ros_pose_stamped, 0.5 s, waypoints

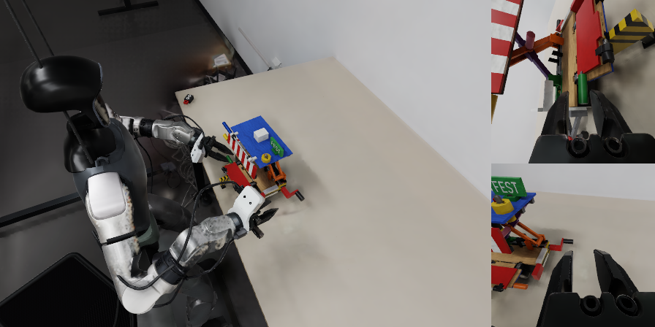R 330 -217 162, 93 21 -29, 22 -97 1, 22. L 323 59 60, 70 -62 -35, -48 -4 -88, 22. Camera 117 -545 792, 26 58 -77, 92 -40 0
right_pose: {position: {x: 0.3303, y: -0.2171, z: 0.1617}, orientation: {x: -0.799, y: -0.093, z: -0.591, w: 0.063}}
right_gripper: {position: 0.0218}
left_pose: {position: {x: 0.3235, y: 0.0590, z: 0.0596}, orientation: {x: -0.464, y: 0.679, z: -0.551, w: 0.139}}
left_gripper: {position: 0.0221}

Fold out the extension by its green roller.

right_pose: {position: {x: 0.3302, y: -0.2168, z: 0.1618}, orientation: {x: -0.799, y: -0.093, z: -0.591, w: 0.064}}
right_gripper: {position: 0.0232}
left_pose: {position: {x: 0.3231, y: 0.0577, z: 0.0586}, orientation: {x: -0.462, y: 0.679, z: -0.553, w: 0.141}}
left_gripper: {position: 0.0000}
